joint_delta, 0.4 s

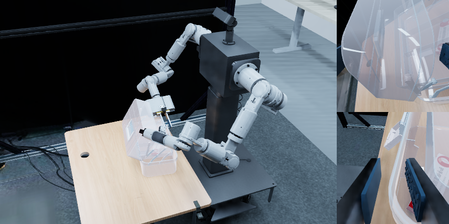R joints -65 73 52 -91 80 69 -64, 336 -5 105, -5 86 -50, 100 8 3, 24. L joints -126 -76 95 -95 -77 94 85, 508 235 266, 16 -89 -43, -83 12 -54, 93. Camera 869 1474 1279, -28 -78 -56, -94 34 0

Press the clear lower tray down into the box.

R507487503464501511540499 L554503461471471493569501
